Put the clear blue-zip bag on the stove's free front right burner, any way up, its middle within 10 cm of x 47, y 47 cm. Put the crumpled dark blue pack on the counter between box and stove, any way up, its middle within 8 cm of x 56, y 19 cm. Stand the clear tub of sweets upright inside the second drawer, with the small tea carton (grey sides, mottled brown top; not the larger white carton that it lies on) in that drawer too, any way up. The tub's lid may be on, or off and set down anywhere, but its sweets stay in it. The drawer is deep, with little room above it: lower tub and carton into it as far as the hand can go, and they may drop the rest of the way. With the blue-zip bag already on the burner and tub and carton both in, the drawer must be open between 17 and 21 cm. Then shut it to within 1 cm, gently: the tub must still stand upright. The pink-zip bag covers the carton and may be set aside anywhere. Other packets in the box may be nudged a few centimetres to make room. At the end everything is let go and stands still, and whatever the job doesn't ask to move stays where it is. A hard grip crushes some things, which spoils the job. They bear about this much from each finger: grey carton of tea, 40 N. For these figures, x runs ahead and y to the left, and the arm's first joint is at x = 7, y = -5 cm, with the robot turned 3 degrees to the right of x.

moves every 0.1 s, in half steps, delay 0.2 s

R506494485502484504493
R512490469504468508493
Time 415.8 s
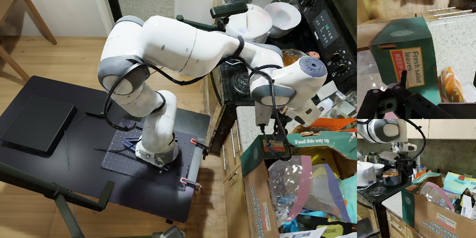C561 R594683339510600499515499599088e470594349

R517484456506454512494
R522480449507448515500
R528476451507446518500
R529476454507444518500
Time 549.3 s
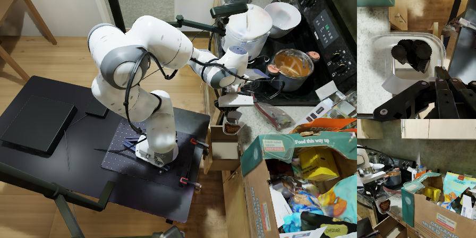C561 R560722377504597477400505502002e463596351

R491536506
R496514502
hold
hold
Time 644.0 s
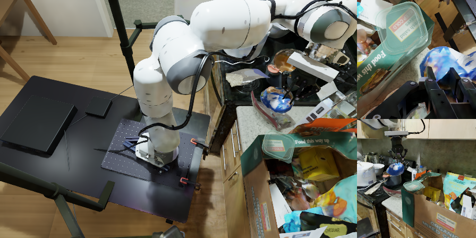C561 R604663360480592467427508568024e503595350

R487494525
R489494522
R491494523
R491494523500506497490
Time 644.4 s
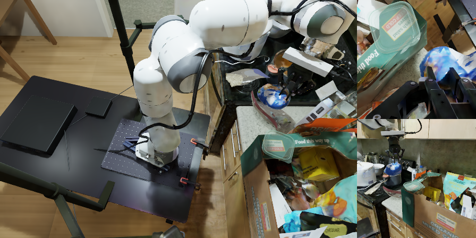C561 R602663364479592466428509568023e503595351

R491494523500506497490
R493494520
R496494512
R499494509
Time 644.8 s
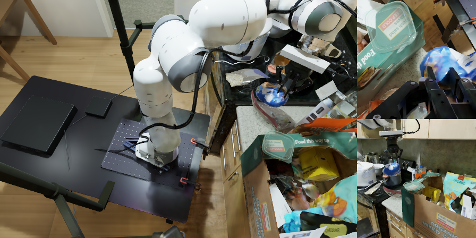C561 R601663366479591465428509569023e503595352

R499494504
R499494504
R499494504
R499496504
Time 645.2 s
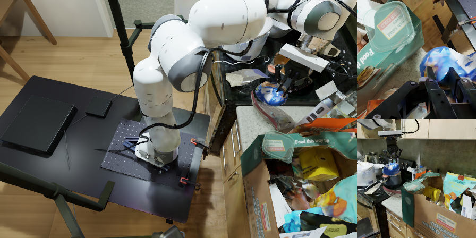C561 R600663367479591465428510569023e503595352

R500496503
hold
hold
hold
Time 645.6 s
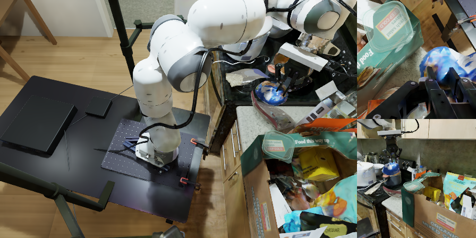C561 R600662368479591465429510570023e503595352

hold
hold
hold
R502532501
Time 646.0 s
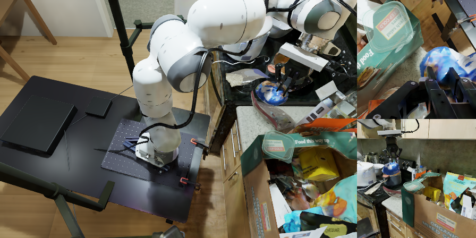C561 R600662368479592466430510570023e503595351

R502562501
R502590501
R504588501
R506596499
R506598499
R504604498
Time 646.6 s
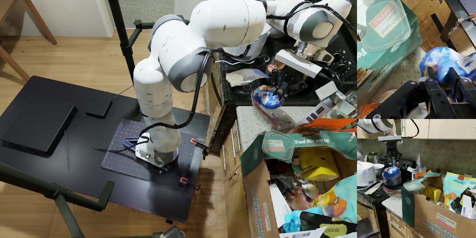C561 R600671368478591466430509570023e503595352

R502588497
R502592497
R504594495
R505604496
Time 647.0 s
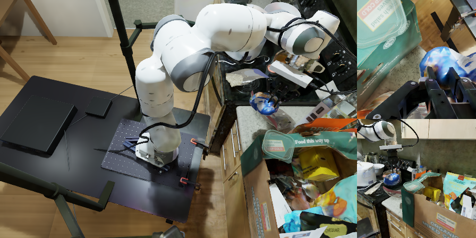C561 R600682368477591466430509571023e505596352

R504588495
R502592494
R505594494
R505602494
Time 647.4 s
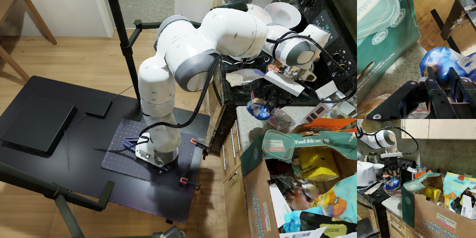C561 R600696369477591466430509571023e508597353

R504586491
R504590491
R505594489
R505602489
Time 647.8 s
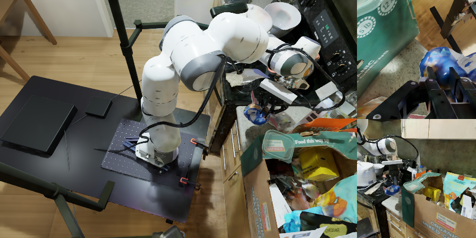C561 R599708369477591467430508571023e511598354

R504582488
R504586488
R507588488498496496490
R507596488498496496490
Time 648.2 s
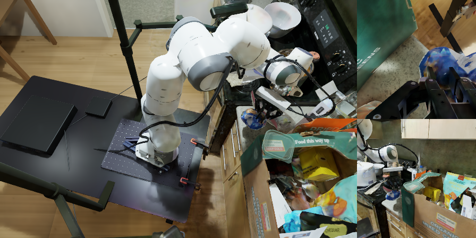C561 R599719369477592467431508572023e515600356

R517600487498496496490
R527594487498494496490
R528574488498494496490
R537556490498494496490
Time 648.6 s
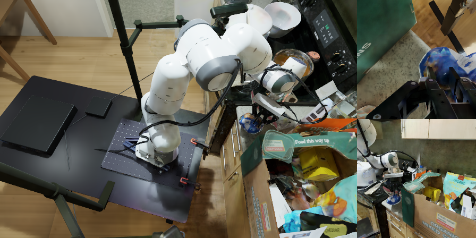C561 R600732369477592467431508572023e522603358

R543540492
R548532493
R539524494
R535524493
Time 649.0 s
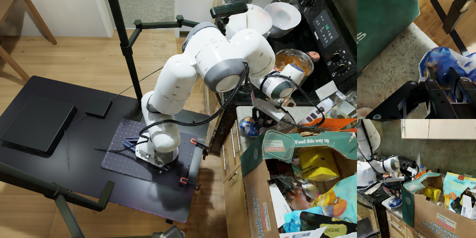C561 R603740369477592467431508572023e527606359

R532522494
R530522492
R531522491
R530522490
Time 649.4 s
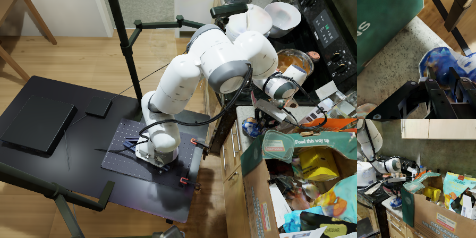C561 R607742369477592467431509572023e531609360

R530522490
R526520492
R521516491498494499490
R516514492498494499490
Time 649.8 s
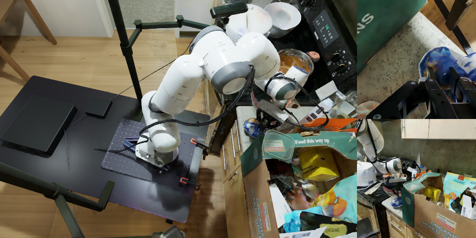C561 R609743369477592467431509572023e532610360

R511512491498494499490
R510510490498494499490
R508508489498494499490
R508508493
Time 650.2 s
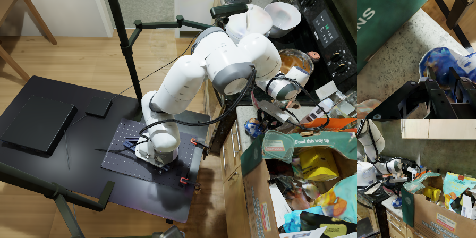C561 R610744369478592467431509572023e534611361

R507506498
R503506502
R502504504
R502504504
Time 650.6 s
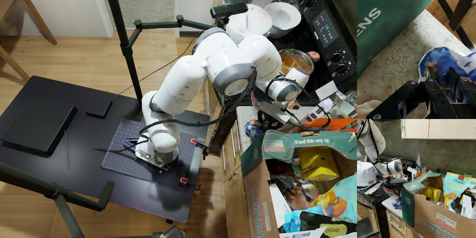C561 R611745368478591466430510571023e534612361

R500504503
R500502503503500500534
R500502503503500500534
R500502503503500500534
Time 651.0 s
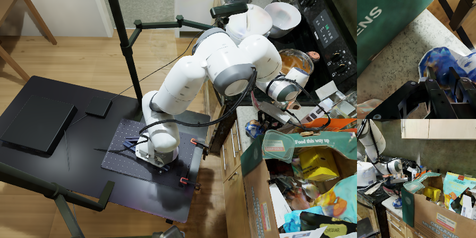C561 R611745368479591466429510570023e535612360

R496502502502500501525
R493500500499500502516
R494498498499500502507
R494498498
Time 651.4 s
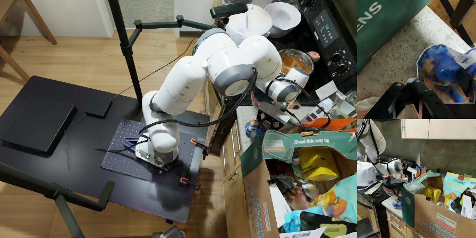C561 R612746368480592466429510570050e535612360

R494496498
R494496498
R494496498
R494496498
R494496498
R494496498
R494496498
R496496499
R501474508
R507450518
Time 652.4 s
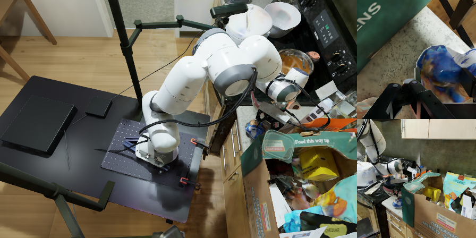C561 R612746368479592466429510570056e535612360

R513426527
R517412535
R504394545
R492384551
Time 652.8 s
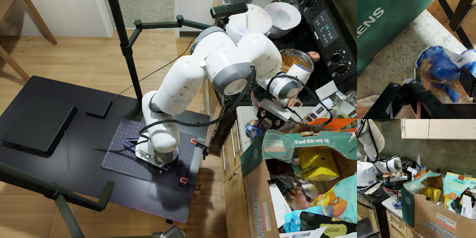C561 R612740370479591465429510570056e533610360

R482376556
R475372558
R473370557
R472372556
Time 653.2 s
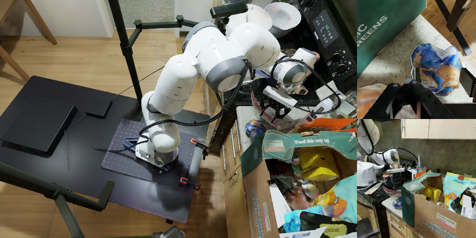C561 R611724376479591465429510569056e526606360

R482410541
R491450526
R501484513
R504502505502506501500
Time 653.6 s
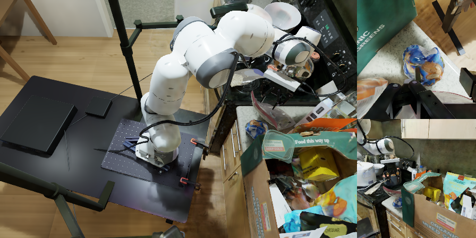C561 R607707383480591465428510568056e519602359

R505506506502506501500
R505506506502506501500
R506504505
R508502503
